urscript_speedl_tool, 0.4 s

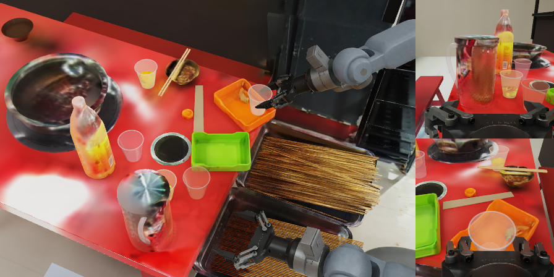R 161 1079 1006, -74 64 20, 26 0 97, 64. L 41 1047 558, -85 27 44, 46 -1 89, 103. Camera 1154, 0 78 62, 100 -1 0

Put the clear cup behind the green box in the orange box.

speedl(in_tool([-0.024, 0.001, 0.022, 0.00, 0.00, 0.00]), a=5) # right
rq_move(99) # right
speedl(in_tool([0.000, 0.000, 0.000, 0.00, 0.00, 0.00]), a=5) # left
rq_move(0) # left
